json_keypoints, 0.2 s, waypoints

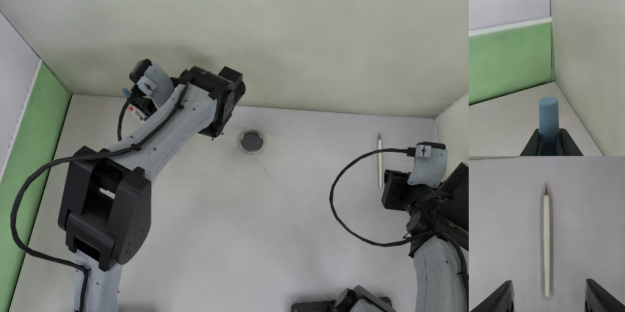R 262 -371 96, 69 -13 -71, -18 -98 0, 44. L 429 153 176, 46 84 -27, 87 -49 -1, 10. Camera 63 -19 765, 37 -2 -93, -7 -100 0
{"right": {"points": [179.7, -355.1, 181.4, 268.2, -339.3, 95.7, 256.4, -402.1, 95.8]}, "left": {"points": [373.4, 51.5, 209.1, 442.4, 145.2, 176.2, 415.8, 160.0, 176.6]}}

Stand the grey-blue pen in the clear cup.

{"right": {"points": [179.8, -355.0, 181.4, 268.2, -338.8, 95.6, 256.2, -402.7, 95.7]}, "left": {"points": [368.0, 41.4, 170.9, 434.5, 136.9, 140.2, 417.2, 147.0, 140.3]}}
